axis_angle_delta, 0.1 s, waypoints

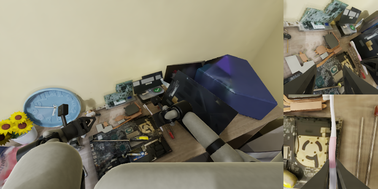R 489 -19 72, 40 30 -87, 50 -86 -7, 9. L 422 290 171, 78 -47 -41, -15 -78 61, 40. Base. Camera 63 62 703, 70 0 -72, 0 -100 0

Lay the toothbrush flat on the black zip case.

right position: -2.0 3.1 0.5; rotation: 0.99 0.04 -0.12 8.8; gripper: 0.0
left position: -0.2 -1.9 -0.6; rotation: 0.84 0.01 0.54 2.0; gripper: 4.0
